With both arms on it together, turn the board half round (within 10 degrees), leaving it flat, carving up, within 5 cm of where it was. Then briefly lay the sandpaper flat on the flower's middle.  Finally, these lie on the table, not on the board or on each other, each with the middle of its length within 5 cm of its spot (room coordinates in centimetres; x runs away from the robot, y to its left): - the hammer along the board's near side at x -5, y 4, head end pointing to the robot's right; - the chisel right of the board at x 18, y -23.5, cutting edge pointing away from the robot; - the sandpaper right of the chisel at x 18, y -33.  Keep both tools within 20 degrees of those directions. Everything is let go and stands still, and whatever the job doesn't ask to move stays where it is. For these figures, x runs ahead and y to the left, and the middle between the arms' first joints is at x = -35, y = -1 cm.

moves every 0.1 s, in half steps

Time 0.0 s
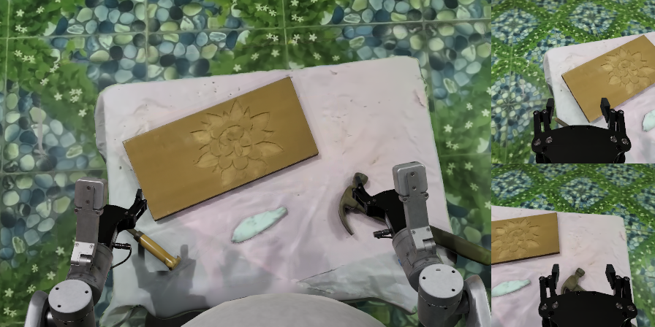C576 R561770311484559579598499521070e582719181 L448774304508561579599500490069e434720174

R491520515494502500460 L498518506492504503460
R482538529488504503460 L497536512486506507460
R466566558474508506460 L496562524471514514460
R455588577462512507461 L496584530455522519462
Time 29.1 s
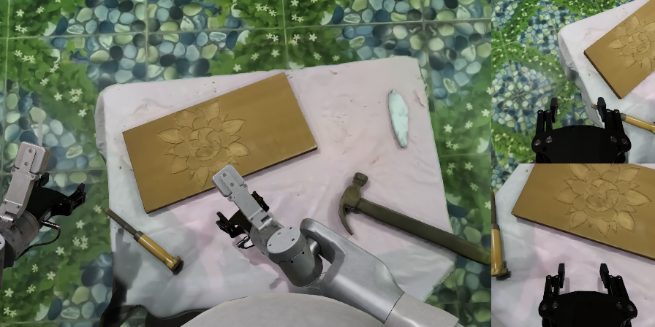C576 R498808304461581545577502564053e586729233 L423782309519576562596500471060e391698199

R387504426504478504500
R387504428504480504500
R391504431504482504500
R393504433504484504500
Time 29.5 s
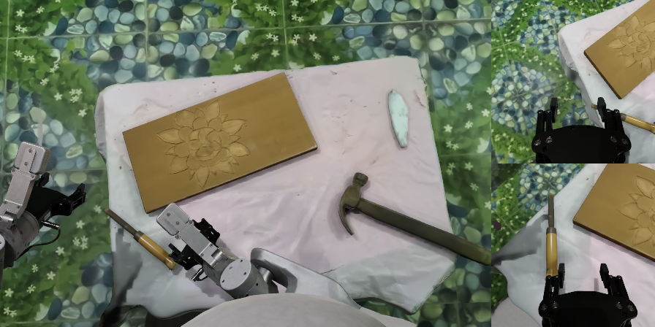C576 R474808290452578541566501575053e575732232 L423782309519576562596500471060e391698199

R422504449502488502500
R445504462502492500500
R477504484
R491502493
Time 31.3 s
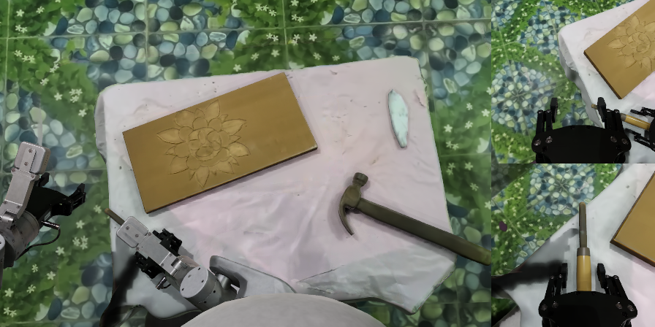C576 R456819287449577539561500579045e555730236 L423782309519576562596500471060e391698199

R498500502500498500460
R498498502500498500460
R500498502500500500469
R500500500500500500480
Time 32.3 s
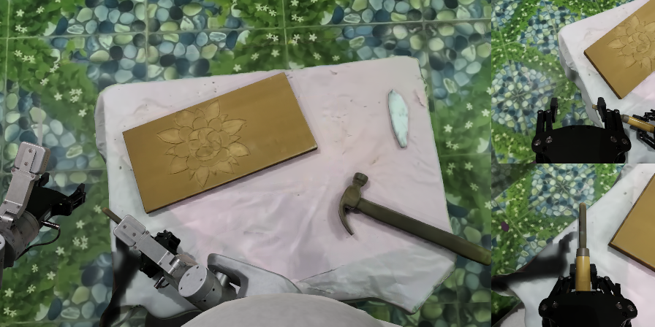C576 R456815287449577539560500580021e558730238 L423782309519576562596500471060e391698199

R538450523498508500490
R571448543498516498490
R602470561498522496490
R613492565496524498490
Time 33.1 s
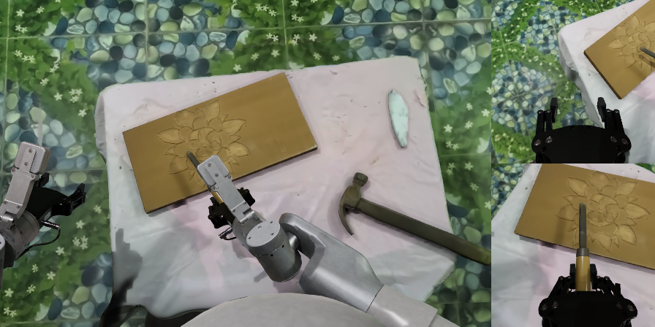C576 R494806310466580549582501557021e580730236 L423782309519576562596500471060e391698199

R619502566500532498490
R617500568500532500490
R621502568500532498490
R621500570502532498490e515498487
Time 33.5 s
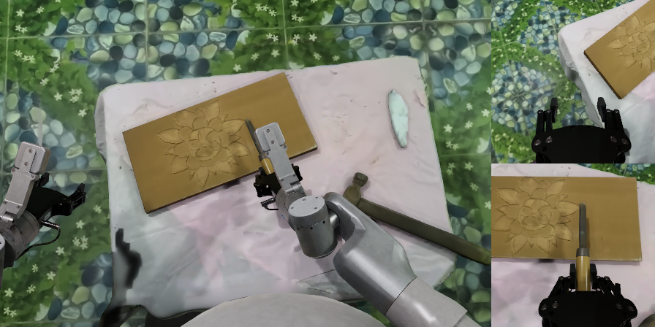C576 R515806322476580554592500539021e586729235 L423782309519576562596500471060e391698199

R623502568504532500490e513498487
R620506562504532502490
R623504564504528500490
R623502566504526500490
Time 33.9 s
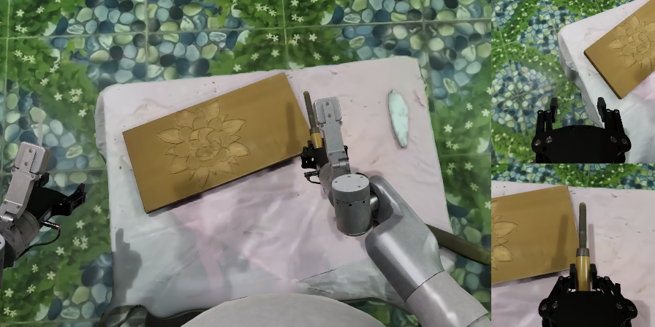C576 R541806337490579561599500517021e589728234 L423782309519576562596500471060e391698199

R613518567506522500490
R602538559506520502490
R564548534502512500490
R529548516500506498490
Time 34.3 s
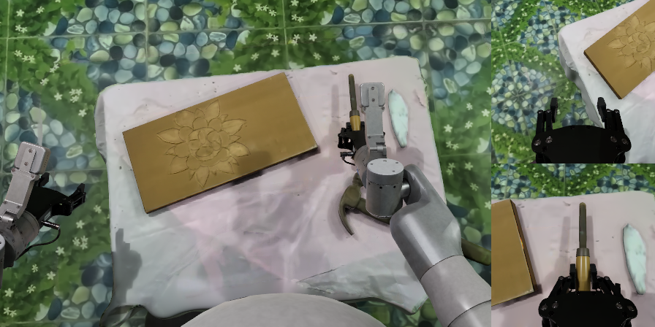C576 R558813346497577564600500506021e589727239 L423782309519576562596500471060e391698199

R500538506
R500530502
R500514502
hold
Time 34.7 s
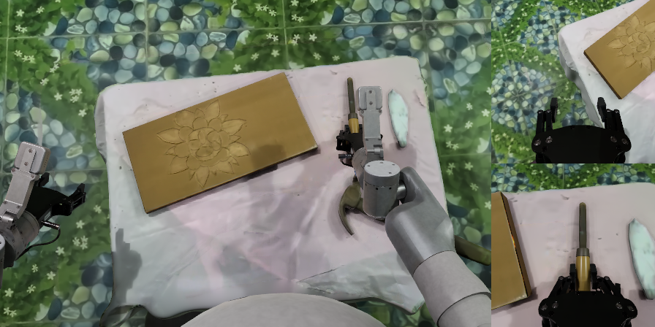C576 R558819347497577564600500505021e586727241 L423782309519576562596500471060e391698199

hold
hold
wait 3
R500500500500500500532
R500500500500500500532
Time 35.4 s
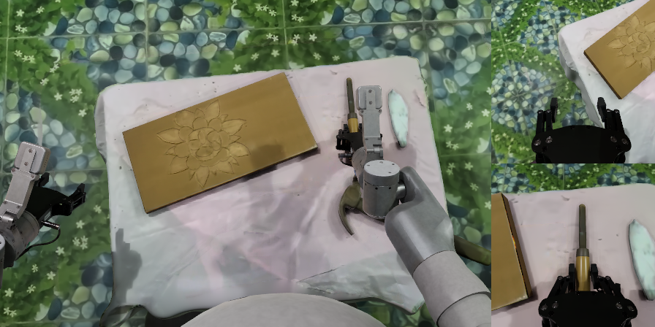C576 R558819347497577564600500505034e586727241 L423782309519576562596500471060e391698199

R500494500500500500527
R500488500500500500509
R502462496498498498500
R509442487496494496500
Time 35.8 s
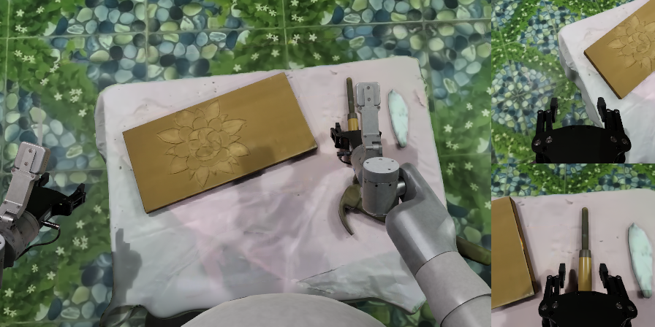C576 R557813347496578563600499507051e589726240 L423782309519576562596500471060e391698199

R517440457491472481500
R527454422482452465500
R528480408477442463500
R526496412480440465500
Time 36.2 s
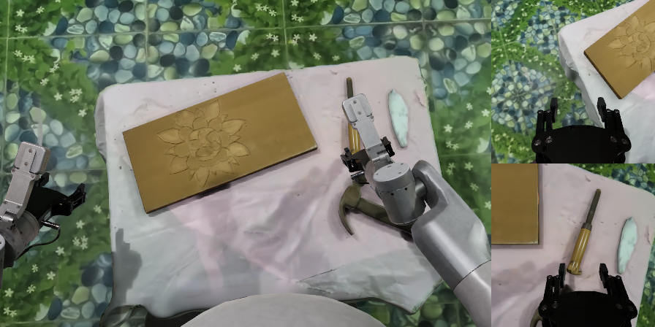C576 R561806332494586550589482542051e605719237 L423782309519576562596500471060e391698199

R530502414480438467500
R528500418480436469500
R532498418480438473500
R528498414480440477500
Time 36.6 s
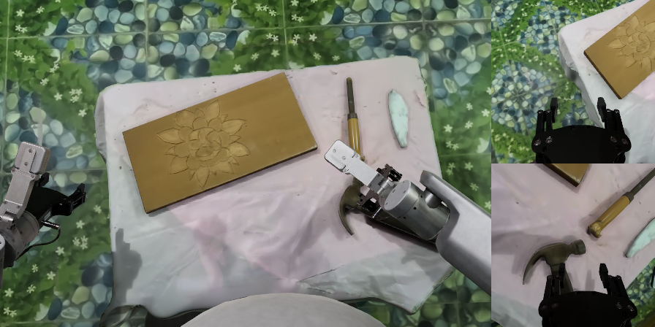C576 R565807313492594533556477580051e617708241 L423782309519576562596500471060e391698199

R527498432487458483500
R519498451493474490500
R510498475498488496500
R505500492
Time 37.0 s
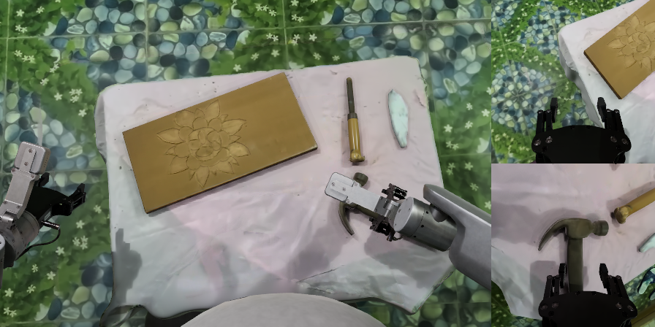C576 R568807305493596527540478589051e622701242 L423782309519576562596500471060e391698199

hold
hold
R498520500492498503500
R492540501486498505500
R492548505478496507500
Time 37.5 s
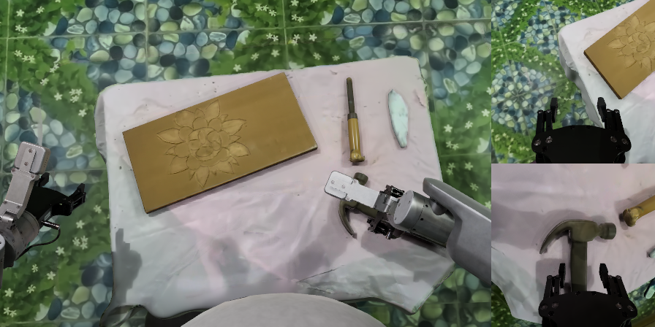C576 R567812304490598519539486591051e620703245 L423782309519576562596500471060e391698199

R490550505473494512500
R497536512480498507500
R499526510488500503500
R496514504
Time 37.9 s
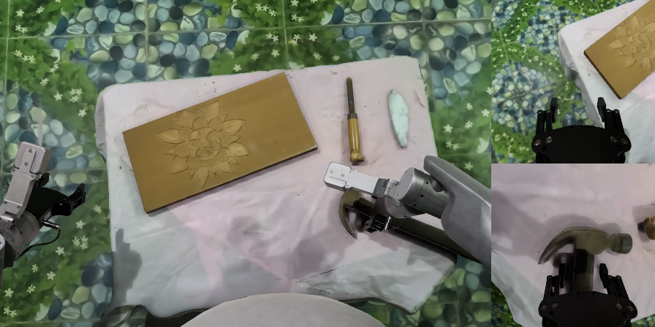C576 R566819305484599507538500593051e615705251 L423782309519576562596500471060e391698199

R500506502
hold
hold
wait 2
R500500498500500500460
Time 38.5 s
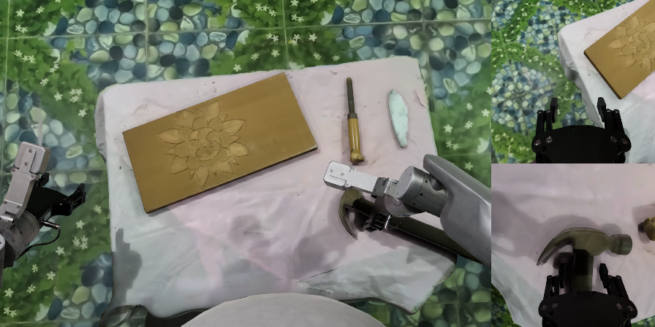C576 R566820305484599506538500593046e614706251 L423782309519576562596500471060e391698199

R500500498500500500460
R500500500500500500460
R500500500500500500473
R500500500500500500472
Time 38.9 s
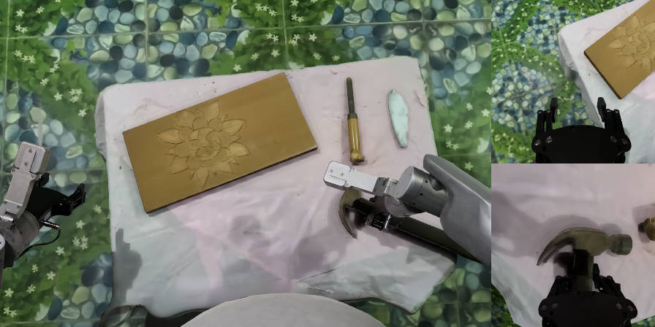C576 R566820305484599506538500593028e614706251 L423782309519576562596500471060e391698199

R500500500500500500472
R500490500504500498490
R500480500510500497490
R498460502522504495490
R501442508531506490490
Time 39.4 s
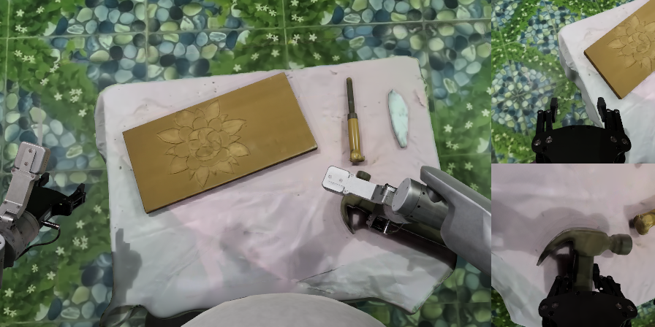C576 R566816305488598515538491592028e617705248 L423782309519576562596500471060e391698199

R477434520517530491490
R458432535504556494490
R438454556497564512490
R430480555492564533490
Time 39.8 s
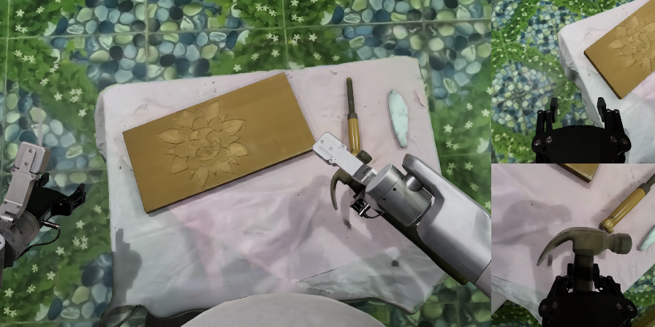C576 R558805313496598521570488570028e610713243 L423782309519576562596500471060e391698199

R447496548494568534490
R453498545502568530490
R441500524501572520490
R434502504495576508490
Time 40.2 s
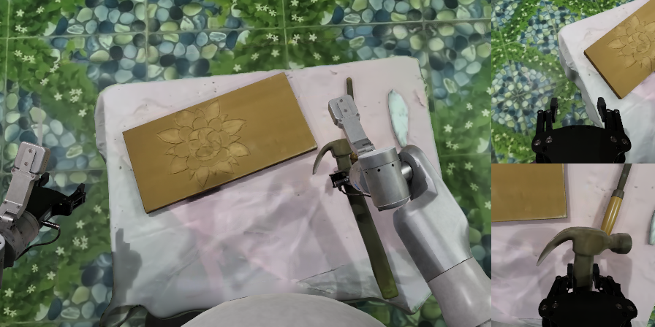C576 R550804320495597525597499526028e588727235 L423782309519576562596500471060e391698199

R426502477491576513490e328548446
R427500465491576517490e346522444
R445500460484570523490
R445496462478564536490
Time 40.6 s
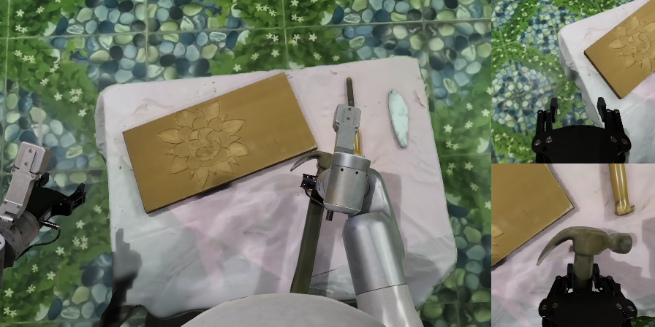C576 R538805313494598517596511473028e559733224 L423782309519576562596500471060e391698199

R450494467492568535490
R454494465504572528490e493500432
R457498453511570515490
R457500451514570505490
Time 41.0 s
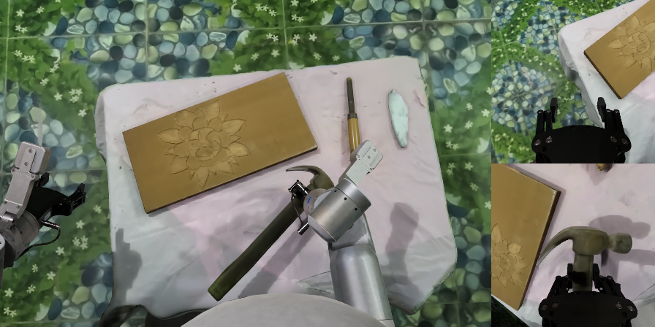C576 R530805306490596527565527429028e553731213 L423782309519576562596500471060e391698199

R442502446514570501490e505490431
R436504442512570497490e507494459
R446528450497564490490
R455556455483560487490
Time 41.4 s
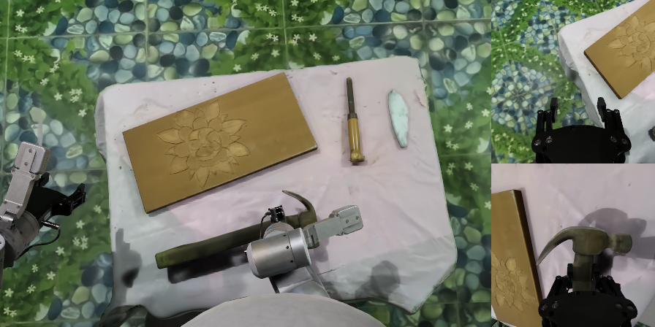C576 R520810294510596528523525406028e553731208 L423782309519576562596500471060e391698199

R469550484475532492490e497510596
R489534513474508494490e501506600
R506524524484504495490
R503520520490502497490
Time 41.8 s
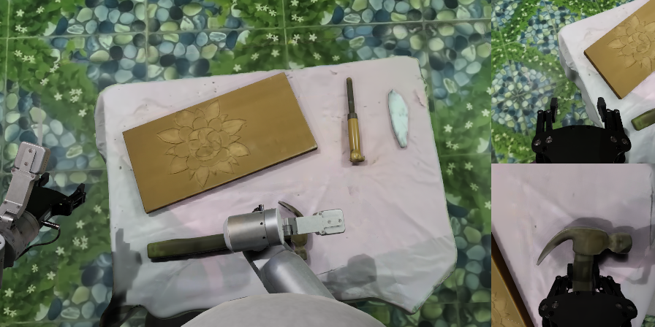C576 R518818293516598510515508401028e552732224 L423782309519576562596500471060e391698199

R499510510e504498532
R499500508e509500517
R502498504
R502500504
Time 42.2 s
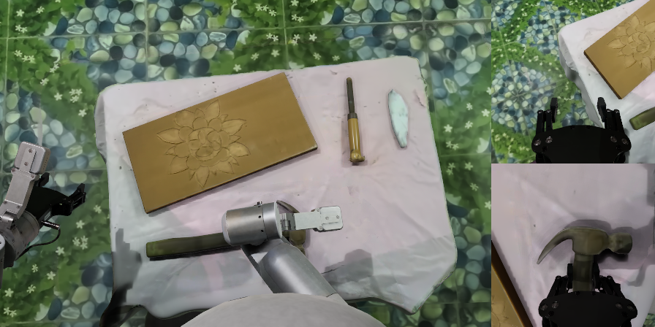C576 R517819293516598508514506401028e552731227 L423782309519576562596500471060e391698199

R502500504
R502498504
R502498504
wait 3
R500500502500500500532
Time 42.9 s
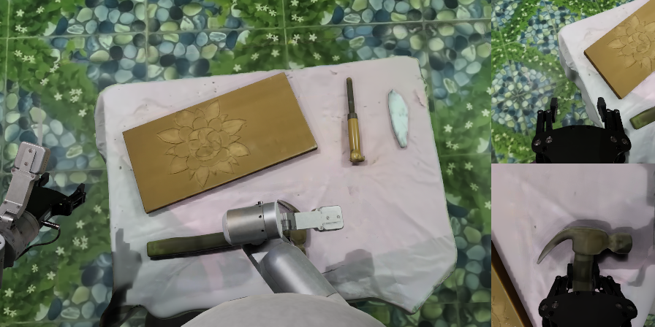C576 R517819293516598508514506401028e552731227 L423782309519576562596500471060e391698199

R500500502500500500532
R500492500502500500527
R500488496504500502509e535504508
R500466496520494503500e563510480
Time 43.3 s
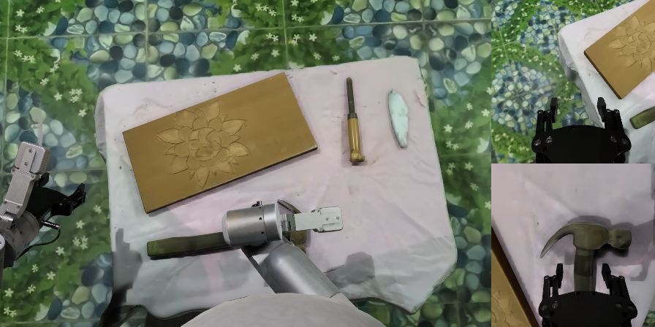C576 R517816295515598513514511402059e557732226 L423782309519576562596500471060e391698199

R510442505538486501500
R518430501542464505500
R538430503542446505500
R569440517528436492500
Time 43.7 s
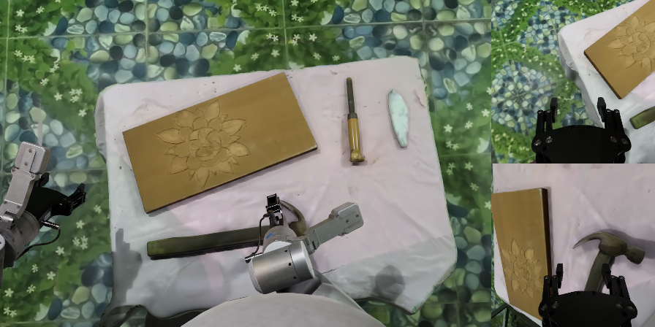C576 R522801299503589545541540418059e578732217 L423782309519576562596500471060e391698199

R588450522511430479500
R593452540508434465500
R593452546509438455500
R587454542513442453500
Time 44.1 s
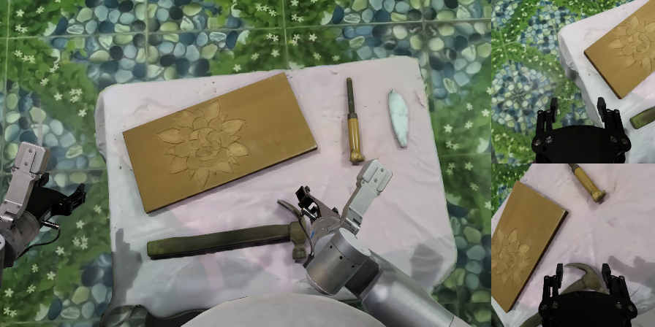C576 R540791306502586551582527451059e601724223 L423782309519576562596500471060e391698199

R591452544521444452500e573454517
R589454542525446456500e578444501
R591456538527448462500
R576468527520464471500
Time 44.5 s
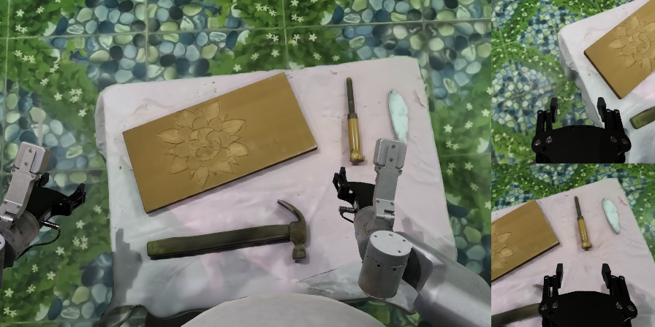C576 R557781315503573568599506489059e617713225 L423782309519576562596500471060e391698199

R559478516511478481500
R525488508503490492500
R514498503
hold
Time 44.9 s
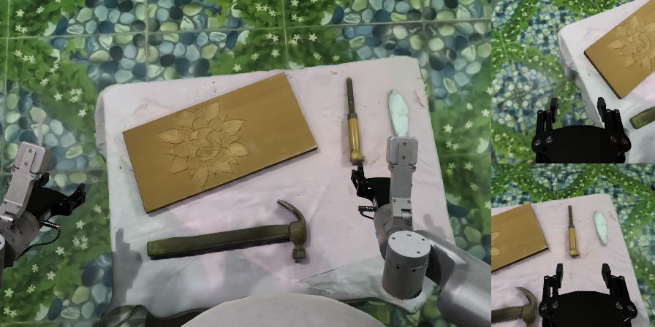C576 R562779317503571571600500496059e622707226 L423782309519576562596500471060e391698199

hold
hold
hold
hold
hold
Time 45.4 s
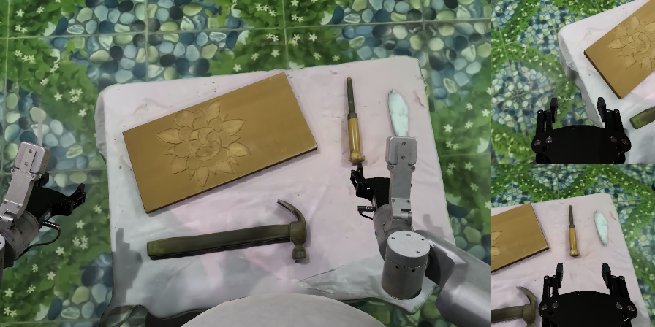C576 R562779317503571571600500496059e622707226 L423782309519576562596500471060e391698199

hold
hold
hold
hold
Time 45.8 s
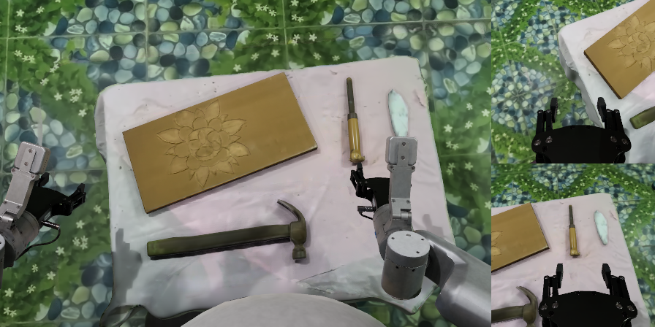C576 R562779317503571570600500496059e622707226 L423782309519576562596500471060e391698199

hold
hold
hold
hold
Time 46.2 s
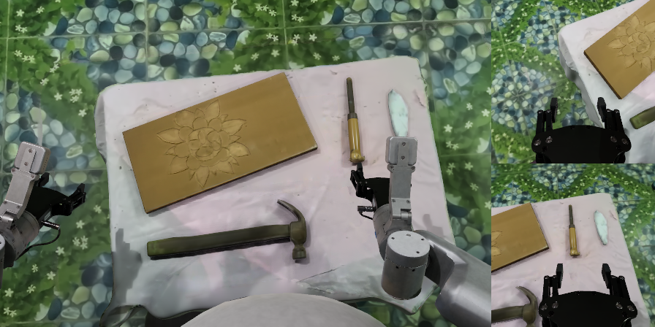C576 R562779317503571570600500496059e622707226 L423782309519576562596500471060e391698199

hold
hold
hold
hold
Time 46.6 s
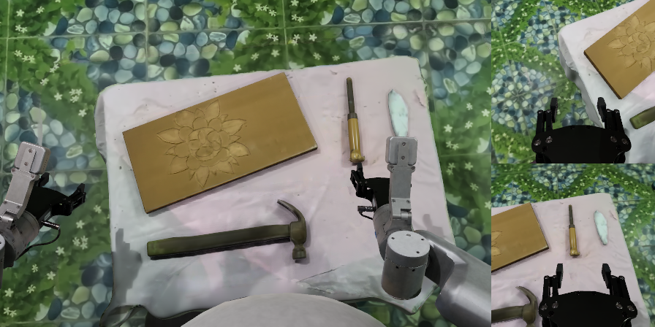C576 R562779317503571570600500496059e622707226 L423782309519576562596500471060e391698199

done
